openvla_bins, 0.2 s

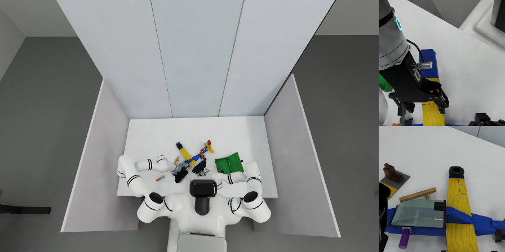R 56 300 1450, -30 -5 95, 79 -57 22, 61. L -37 334 1395, 35 38 86, -74 67 1, 0. Camera 1522, -2 -46 -89

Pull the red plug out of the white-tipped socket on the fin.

129 130 128 141 119 134 254 128 128 128 128 128 128 0
